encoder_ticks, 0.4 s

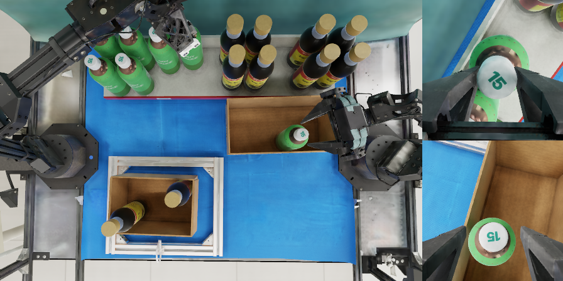R joints -38 -39 47 42 60 -69, 57 -210 242, -19 67 -72, 96 28 0, 48. L joints 38 12 -13 -2 70 6, 299 77 254, 19 -29 -94, -84 -54 0, 29. Camera 3 2 870, 6 2 -100, 0 -100 -2
1612,1603,2587,2522,2731,1258,48,2480,2182,1905,2022,2848,2118,29

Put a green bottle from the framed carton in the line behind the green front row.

1614,1623,2653,2560,2667,1190,47,2482,2182,1934,2021,2822,2121,0
